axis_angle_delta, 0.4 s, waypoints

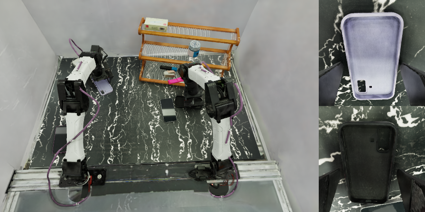R 378 -227 24, -6 -34 -94, -99 14 1, 91. L 528 280 20, 30 20 -93, 50 -87 -2, 91. Camera -174 -20 898, 52 -3 -86, -4 -100 1

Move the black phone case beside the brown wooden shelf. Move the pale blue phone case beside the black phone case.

right position: 0.1 -0.1 -0.5
left position: 0.1 -0.1 0.0; rotation: -0.27 -0.78 0.57 0.9
